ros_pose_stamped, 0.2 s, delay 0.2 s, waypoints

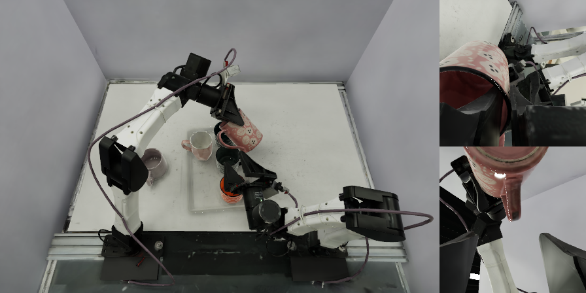R 193 -34 261, 98 16 8, -1 53 -85, 68. L 306 -47 311, -14 -91 -39, -48 -28 83, 7. Camera -175 8 962, 51 1 -86, 0 -100 -1
right_pose: {position: {x: 0.1934, y: -0.0341, z: 0.2615}, orientation: {x: -0.375, y: 0.564, z: -0.306, w: 0.669}}
right_gripper: {position: 0.0679}
left_pose: {position: {x: 0.3057, y: -0.0470, z: 0.3110}, orientation: {x: 0.796, y: -0.245, z: 0.083, w: 0.548}}
left_gripper: {position: 0.0068}

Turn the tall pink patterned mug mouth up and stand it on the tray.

right_pose: {position: {x: 0.1860, y: -0.0563, z: 0.2774}, orientation: {x: -0.385, y: 0.574, z: -0.333, w: 0.641}}
right_gripper: {position: 0.0684}
left_pose: {position: {x: 0.2701, y: 0.0047, z: 0.2922}, orientation: {x: 0.788, y: -0.400, z: 0.124, w: 0.452}}
left_gripper: {position: 0.0000}
